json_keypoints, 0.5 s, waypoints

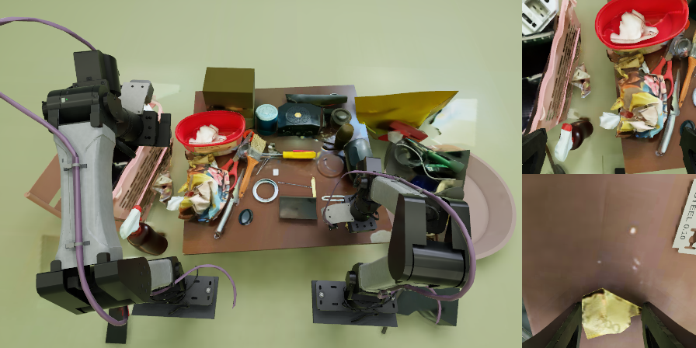R 204 -248 13, 0 -1 -100, 99 15 0, 39. L 283 273 313, 48 -1 -88, -1 -100 0, 90. Camera -107 9 850, 48 1 -87, 4 -100 0
{"right": {"points": [203.9, -247.1, 133.0, 174.7, -252.2, 13.0, 233.4, -243.2, 13.1]}, "left": {"points": [225.3, 273.9, 417.6, 282.7, 218.2, 312.7, 283.8, 327.8, 312.3]}}

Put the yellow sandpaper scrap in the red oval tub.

{"right": {"points": [202.6, -241.5, 167.0, 188.4, -245.9, 44.7, 243.3, -237.8, 50.8]}, "left": {"points": [225.3, 273.9, 417.6, 282.7, 218.1, 312.7, 283.8, 327.7, 312.3]}}
